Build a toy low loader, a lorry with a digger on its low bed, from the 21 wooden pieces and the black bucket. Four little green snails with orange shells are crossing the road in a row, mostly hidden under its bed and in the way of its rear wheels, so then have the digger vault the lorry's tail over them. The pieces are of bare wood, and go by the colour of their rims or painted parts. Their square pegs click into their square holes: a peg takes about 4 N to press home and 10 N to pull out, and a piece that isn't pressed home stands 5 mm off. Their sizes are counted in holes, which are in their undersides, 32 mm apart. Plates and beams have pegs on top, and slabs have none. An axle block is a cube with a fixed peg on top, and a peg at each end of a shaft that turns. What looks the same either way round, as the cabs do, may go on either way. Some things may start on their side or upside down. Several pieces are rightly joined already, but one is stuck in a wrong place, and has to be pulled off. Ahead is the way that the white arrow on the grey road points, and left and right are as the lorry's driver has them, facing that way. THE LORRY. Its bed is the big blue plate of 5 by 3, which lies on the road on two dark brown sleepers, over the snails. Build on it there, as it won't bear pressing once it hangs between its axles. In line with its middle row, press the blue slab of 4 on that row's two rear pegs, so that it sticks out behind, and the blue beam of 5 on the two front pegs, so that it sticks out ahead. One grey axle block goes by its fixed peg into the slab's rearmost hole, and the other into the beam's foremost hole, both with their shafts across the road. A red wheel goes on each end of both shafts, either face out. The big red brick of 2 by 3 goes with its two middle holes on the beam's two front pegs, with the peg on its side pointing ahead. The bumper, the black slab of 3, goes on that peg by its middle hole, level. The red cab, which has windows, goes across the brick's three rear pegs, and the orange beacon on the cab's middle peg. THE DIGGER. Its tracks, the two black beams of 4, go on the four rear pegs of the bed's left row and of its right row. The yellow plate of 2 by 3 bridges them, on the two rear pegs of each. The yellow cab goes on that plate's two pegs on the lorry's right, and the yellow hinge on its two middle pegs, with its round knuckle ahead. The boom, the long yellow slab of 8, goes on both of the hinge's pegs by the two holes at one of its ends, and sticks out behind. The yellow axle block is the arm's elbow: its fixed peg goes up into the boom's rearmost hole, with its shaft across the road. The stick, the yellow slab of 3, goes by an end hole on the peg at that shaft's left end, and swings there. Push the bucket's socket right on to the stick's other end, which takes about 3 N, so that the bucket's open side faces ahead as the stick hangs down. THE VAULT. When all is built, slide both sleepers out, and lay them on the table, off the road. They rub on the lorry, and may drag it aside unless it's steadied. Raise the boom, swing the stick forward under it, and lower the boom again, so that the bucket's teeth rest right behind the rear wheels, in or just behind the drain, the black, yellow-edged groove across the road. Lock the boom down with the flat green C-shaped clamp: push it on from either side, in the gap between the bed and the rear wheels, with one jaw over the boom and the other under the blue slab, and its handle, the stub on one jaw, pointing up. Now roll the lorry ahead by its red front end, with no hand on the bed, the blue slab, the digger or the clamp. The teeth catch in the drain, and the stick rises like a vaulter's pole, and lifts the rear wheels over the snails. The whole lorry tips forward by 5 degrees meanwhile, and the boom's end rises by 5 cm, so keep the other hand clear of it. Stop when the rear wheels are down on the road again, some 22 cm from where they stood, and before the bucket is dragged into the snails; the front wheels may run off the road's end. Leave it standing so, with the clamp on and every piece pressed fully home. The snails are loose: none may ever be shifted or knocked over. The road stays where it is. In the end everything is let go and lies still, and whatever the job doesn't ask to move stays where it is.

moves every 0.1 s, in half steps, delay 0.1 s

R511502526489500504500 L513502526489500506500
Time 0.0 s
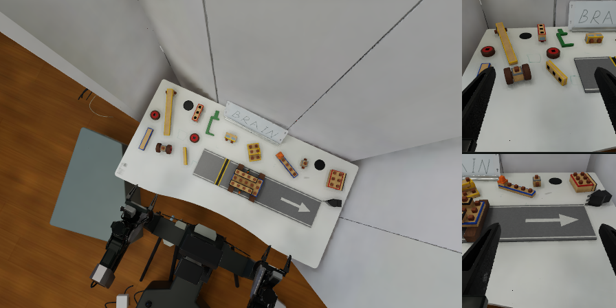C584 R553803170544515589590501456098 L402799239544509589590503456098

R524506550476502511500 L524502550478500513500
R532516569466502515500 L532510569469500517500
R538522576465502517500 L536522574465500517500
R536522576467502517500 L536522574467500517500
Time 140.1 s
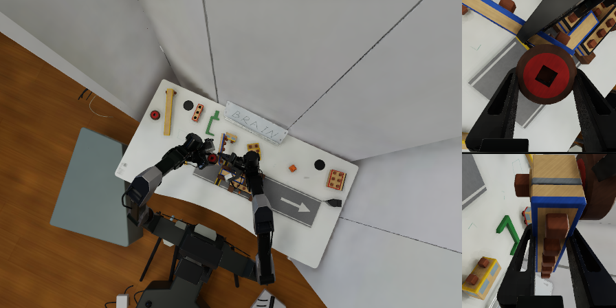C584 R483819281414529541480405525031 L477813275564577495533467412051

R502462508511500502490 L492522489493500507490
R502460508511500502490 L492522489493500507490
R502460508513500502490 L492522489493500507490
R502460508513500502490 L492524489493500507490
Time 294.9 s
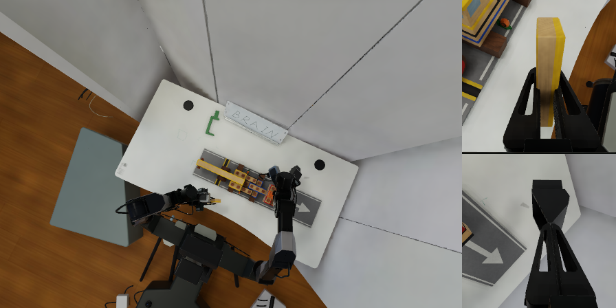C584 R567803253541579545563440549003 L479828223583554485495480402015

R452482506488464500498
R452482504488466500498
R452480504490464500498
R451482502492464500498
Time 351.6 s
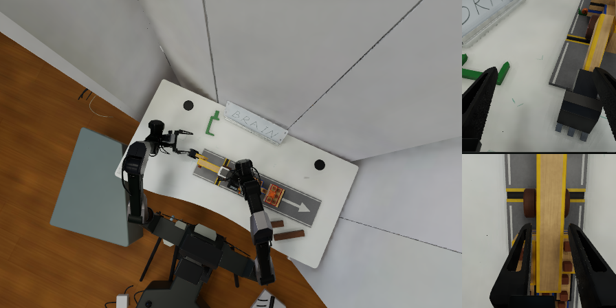C584 R495817256455587521542500591038 L448832297598517492492500400093

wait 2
R496516503
R495530507
R493534506500498498500
R495532503
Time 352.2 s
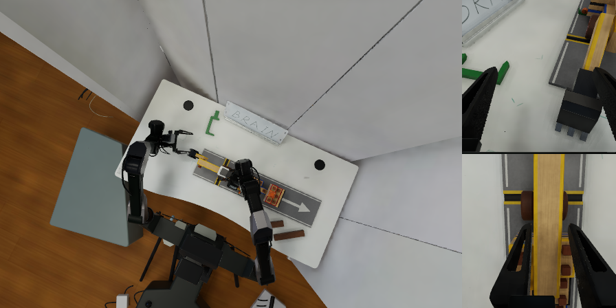C584 R494820257455586522542499591038 L448832297598517492492500400093

R494528501
R496524501
R496522501
R498516500
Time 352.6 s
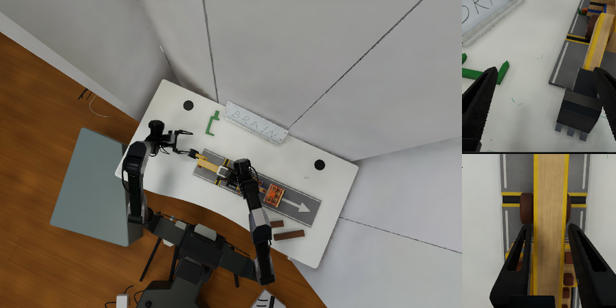C584 R493823257454586522541499591038 L448832297598517492492500400093

R498516500
R496518501
R496520501
R498516500498500498462
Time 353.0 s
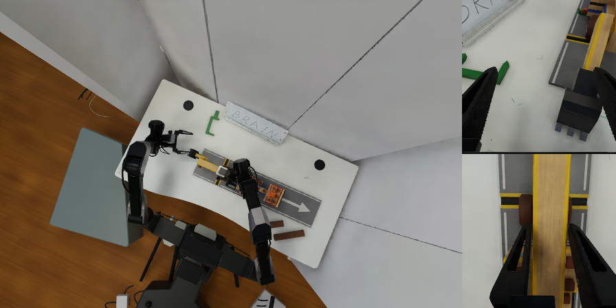C584 R492825257454586522541499591038 L448832297598517492492500400093

R500510500498500498462
R502506500498500500470
R502508498498500498470
R502508500500500498470
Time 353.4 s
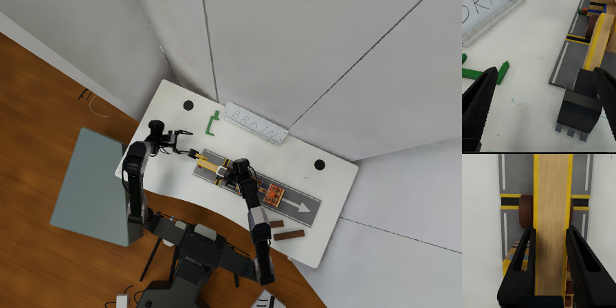C584 R492826257454586522541499591031 L448832297598517492492500400093

R502508500
R502506500
R502506500
R502506500
R502506500
R502506500
R502506500
R502506500
R500492502503500505490 L501492504501498504500
R501478504509500513490 L501486506501498506500
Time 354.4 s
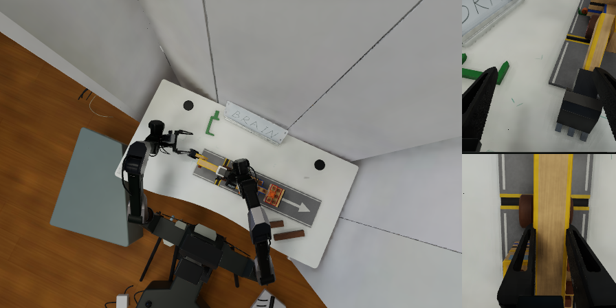C584 R492826257454586522541498591031 L448833297598517492492499400093

R503470504512500520490 L505476503
R506468501513500524490 L508466500
R508466500513500524490 L511464496
R508466498513500524490 L513464495
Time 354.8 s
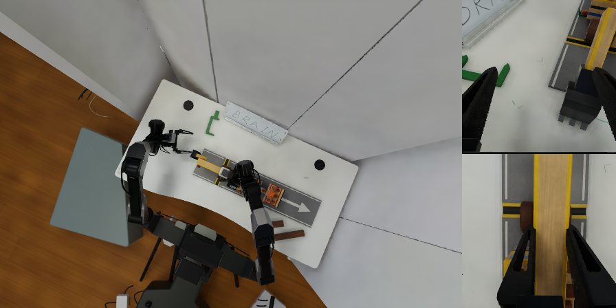C584 R492823257443577527541499591031 L449829297598519492492499400093

R510466498513500522490 L515470493
R510468500512500520490 L517474492
R508472500511500516490 L520492490
R506474501509500513490 L524506487
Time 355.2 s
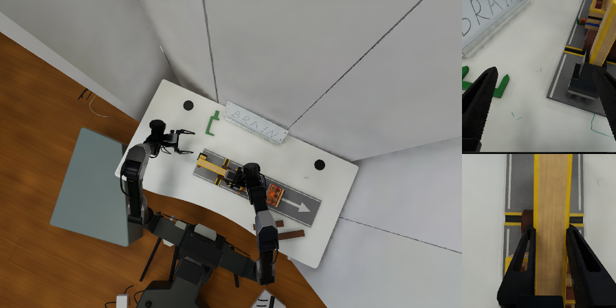C584 R493820257433568531541499591031 L453824296598519493492500400093

R504480501506500507490 L525522485
R502484502 L527530484
R498486502504500499490 L529536482
R496488503504500497490 L531538481
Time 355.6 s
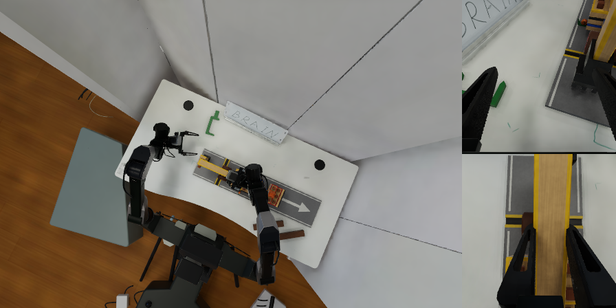C584 R494820257432566531541499591031 L458828294598519493493501400093

R496492503501500496490 L533538481
R495494503499498496490 L535538481
R493494506499498494490 L534538479
R493496506498500490490 L532536479
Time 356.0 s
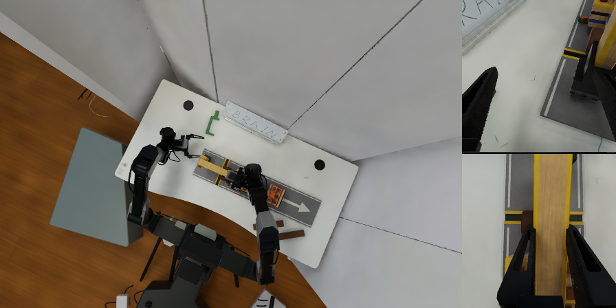C584 R494821257436571530541499591031 L464834291598519493493501400093

R491498506498500490490 L531534480
R491498506498498490490 L529530482
R491498506498498490490 L525528485
R491498506498498490490 L522528485
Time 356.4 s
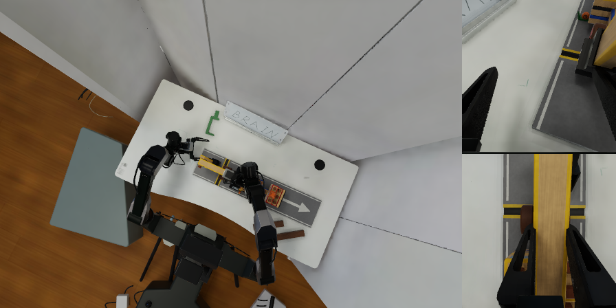C584 R494823257442577527541499591031 L470838288598519493492501400093

R491500506498498490490 L514532489
R491500506498498488490 L509534492496500501500
R489500506498500490490 L505534495
R489498506498500492490 L505532495
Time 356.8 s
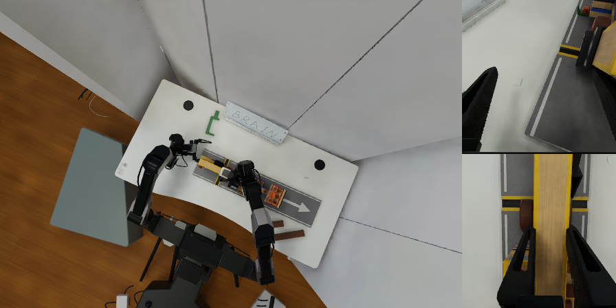C584 R494825257450583524541499591031 L472843287598519493492500400093

R491500504498500492490 L505528497
R491504504496500493490 L505526497
R492504502496498493490 L504520497
R496506501497498495490 L502516500
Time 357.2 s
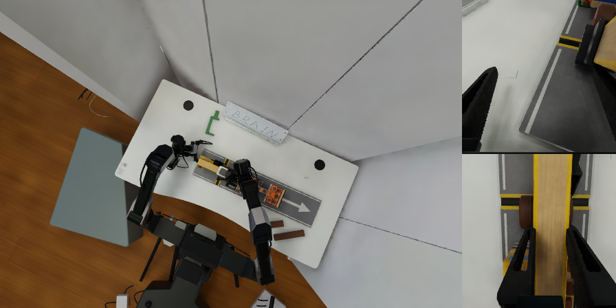C584 R493826257454586522542499591031 L472848286598519492492499400093

R496504501 L489508506
L482502512502500500500
L482498514
L482498514
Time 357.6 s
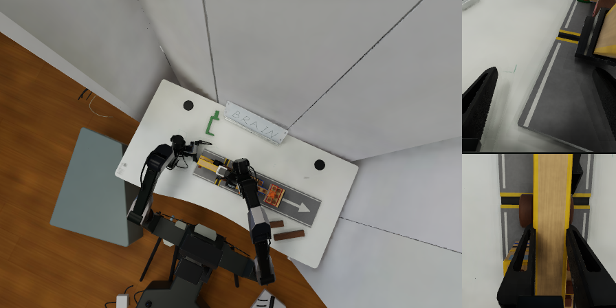C584 R492826257455587521541499591031 L470849287598519492492500400093

L486498511
L484498511
L484498511
L482496512
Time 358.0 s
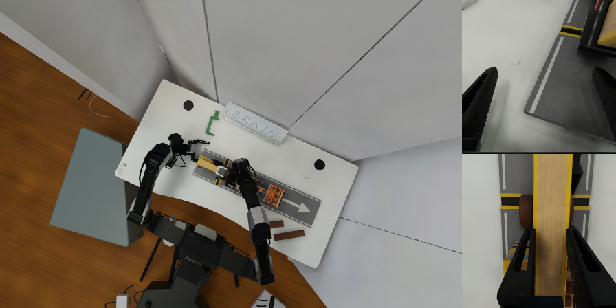C584 R492826257455587521541499591031 L468849288598519492492499400093

L484496513
L490494510
L495494507
L499496504
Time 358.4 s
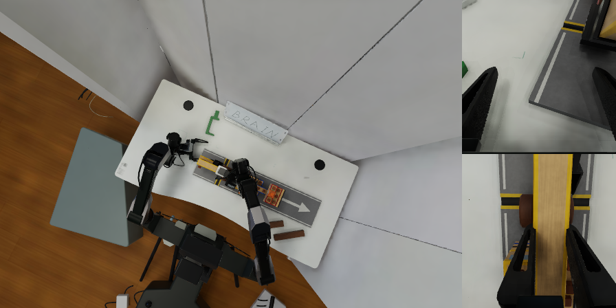C584 R492826257455587521541499591031 L466849289598519492492499400093

L499496504
L499496504
L499496504
L499496504
L499496504
L498496502
hold
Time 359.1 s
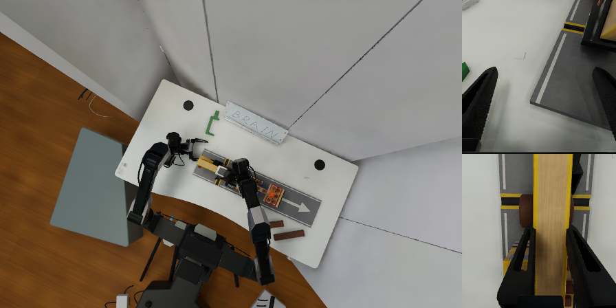C584 R492826257455587521541499591031 L466849289598519492492499400093

hold
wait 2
R502500500500500500514 L485486517495496503500
R502500500500500500509 L472472534491492508500
R509470496500502502507 L489462545488484513500
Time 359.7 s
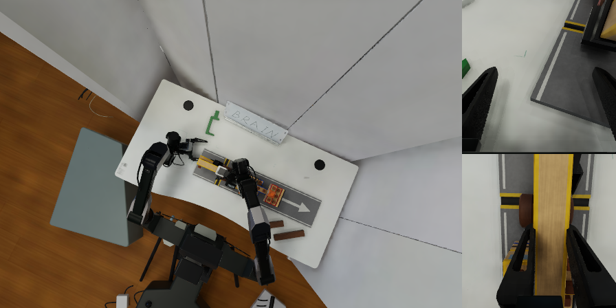C584 R492827257456587521540498592040 L464848291597522493494494400093

R515438495499506504500 L514460548487480515500
R514434499503506504500 L524470528490488510500
R520426508503518514500 L526476525490486510460
R526426507498528521500 L525484534483480518460
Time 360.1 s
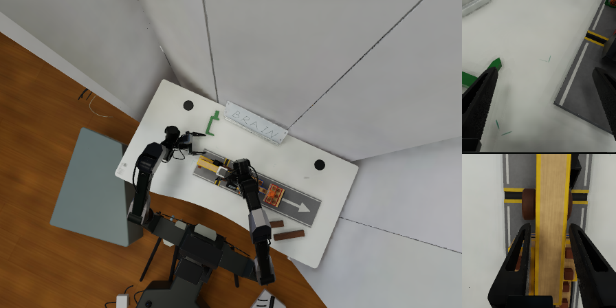C584 R494819256455587521543501590040 L465844299595531503508485401081

R531434512497534523500 L528484535482478520460
R525440513497536523500 L530480535483478518467
R521448514497534525484 L527484531483476518480
R523454512497534525484 L522490530484476520492
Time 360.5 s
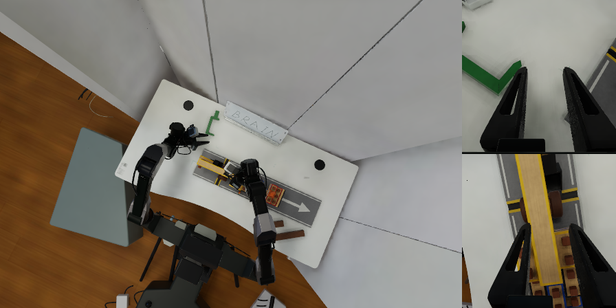C584 R498810259448581528561512578034 L469843306588546514528474408030

R527454511497536523490 L520492527486476519500
R524452509495534524500 L519492525486476519500
R524450509497534525500 L517494521486474521500
R525452511497534525500 L514492520488474521500
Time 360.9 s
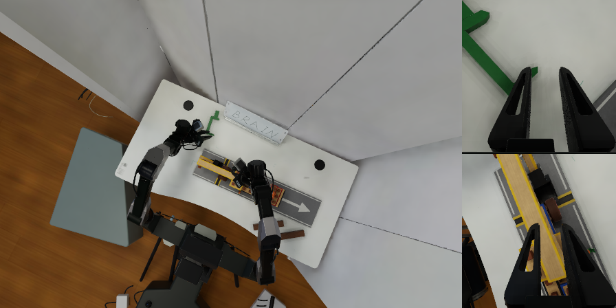C584 R502805262444574538575525561024 L471843312576561524550471418030

R524454507497534523500 L511488516490474520500
R524452509497534523500 L509488514490474520500
R524452507497534525500 L506486511490474520500
R524452509497534525500 L504484509492472520500
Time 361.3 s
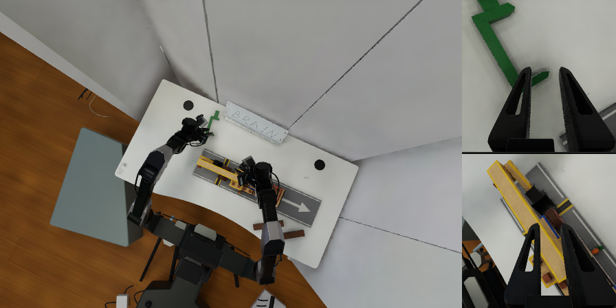C584 R506799264444568548582540541024 L471842315559574532569474432030

R524454509497532523500 L501486506494472522500
R524452509497532523500 L498488502496474521500
R526454509495534524500 L496490501498474521500
R524454507497534525500 L492492500498472521500
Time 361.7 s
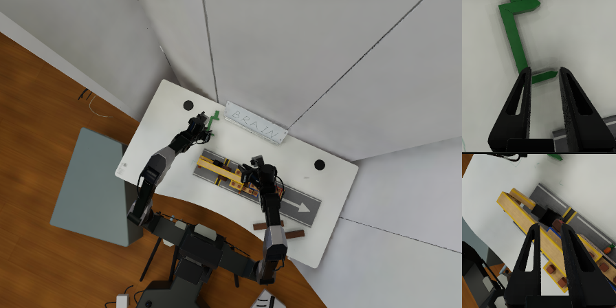C584 R510793267446562557582554520024 L469840317539583540585484450030

R524454507497534523500 L489496496500472522500
R524456505496530521500 L487502495502474522500
R517464503499520515500 L494508491501484514500
R510476500502508508500 L501518496499494506500
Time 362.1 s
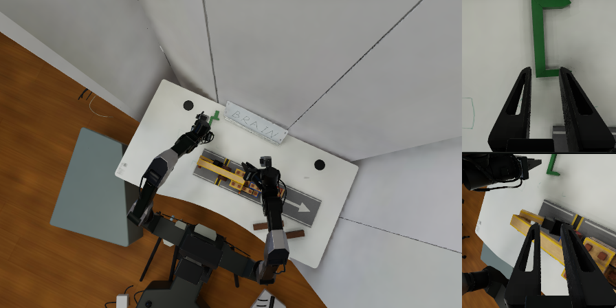C584 R514788269450557565577564503024 L466838317520586547594497465030

R505484497501502506500 L502522500499496504500
R504488497 L500526502
R504488497 L502524502498498502500
R504488497 L502524500500496502500
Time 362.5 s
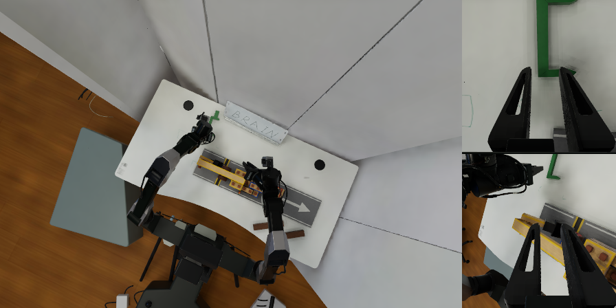C584 R514787269450557565577564502024 L466841317518587547594499467030

R504488497 L500522502501496504500
R504488497 L502522500
R504488497 L502518498
R504488497 L502512498
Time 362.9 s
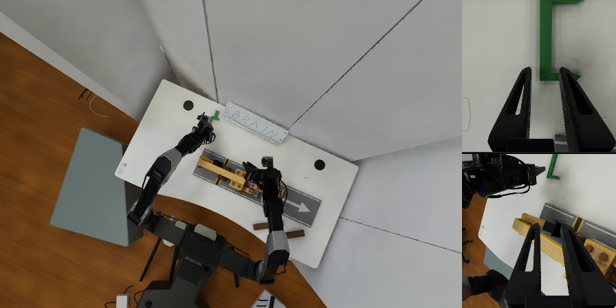C584 R514787269450557565577564502024 L465844318516587547595500469030

R504486497 L502506498
R504488497 L502504500
R504488497 L502504500
R504488497 L504506497
R504488497 L502506500
R504488497 L502506500
R504488497 L502504498
R502488498 L502504498
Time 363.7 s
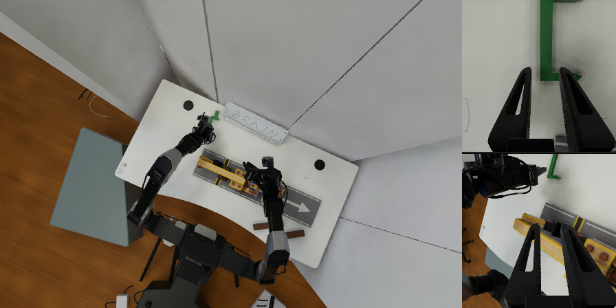C584 R514787269450557566576565502024 L465844318516587547595500469030

R500492498 L502504498
R500496498 L504504499
L504504499
L502504498
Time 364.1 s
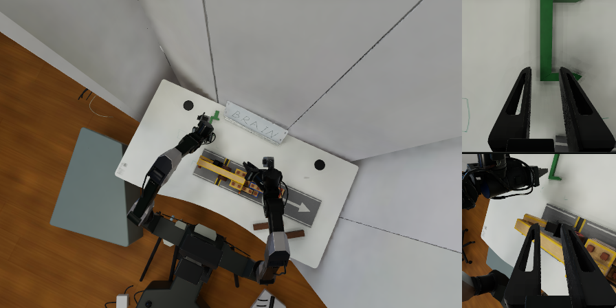C584 R514786268450556566576565502024 L465844318516587547595500469030

L502504498
L502504498
L502504500
L504502499
L502504500
L502504498
L502504498
L502504500
L502504500
L502504498
L502504498
L504524501
L505546503498498500500
L503556505
L501558504
L503546505
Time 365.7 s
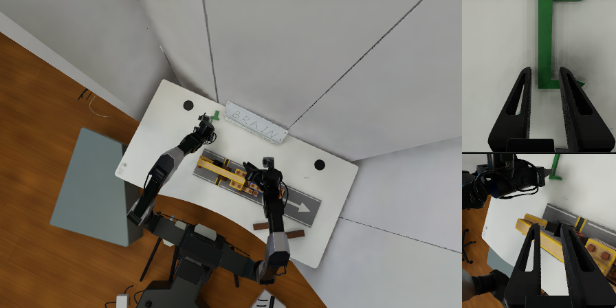C584 R514786268450556566576565502024 L466851319515587547595500469030

L501534506
L501522504500500500471
L500512502500500500471
L500508500500500500484
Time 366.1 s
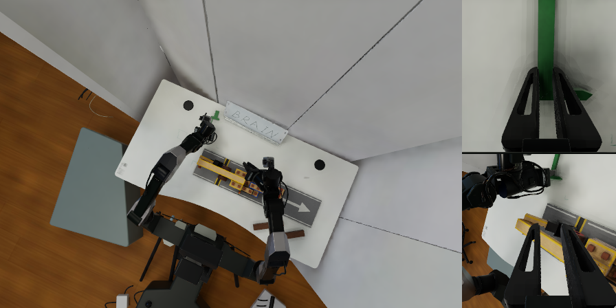C584 R514786268450556566576566502024 L467855320515587547595500469014

L500506498500500500488
L500506498500500500488
L500506498498500500488
L500496498
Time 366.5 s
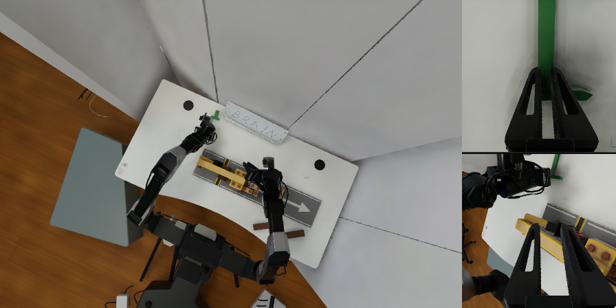C584 R514786268450556566576566502024 L467854320516587547595500469014

L500488498
L502468498
L502454500
L505460503
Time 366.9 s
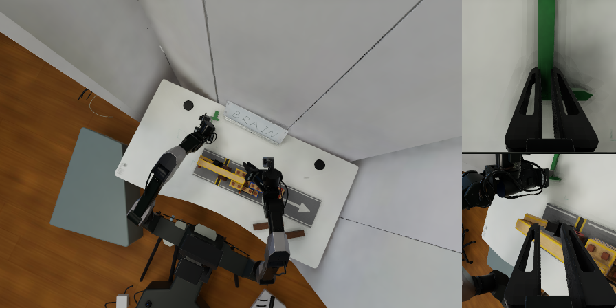C584 R514786268450556566576566502024 L466852319514588545595501469014

L507474505
L504492501
hold
hold
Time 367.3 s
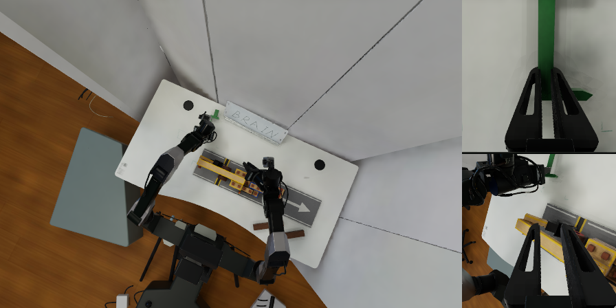C584 R514786268450556566576566502024 L467848320515587547595500469014

R490510512 L508480488503506495490
R480520522 L514460479506512491490
R475530529 L521448465511520482490
R471534530 L528446458513524475490
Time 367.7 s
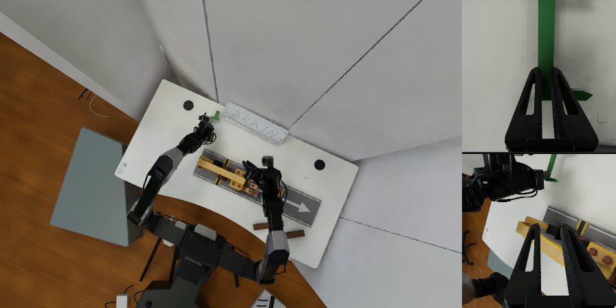C584 R512788271450555566575566502024 L469844317524585548592495462014

R482524520 L525450450513526475490
R492512510 L524454448516526476490
R496504503 L527454450516526476490
L526456448513526475490
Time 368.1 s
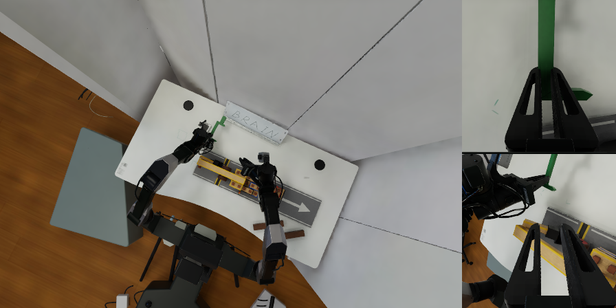C584 R510791274449556566575566502024 L474837308546574549582485445014

L525456450513526475490
L523458451513524475490
L525460450514524477490
L524462448514526477490
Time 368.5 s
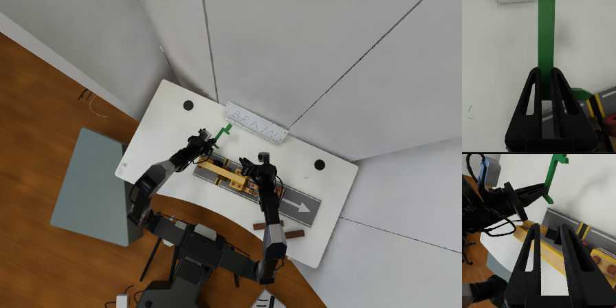C584 R510791274450556566575566502024 L479830299566561545568477431014

L524462448512526477490
L522464449512526477490
L525462450513526475490
L524464448513526475490
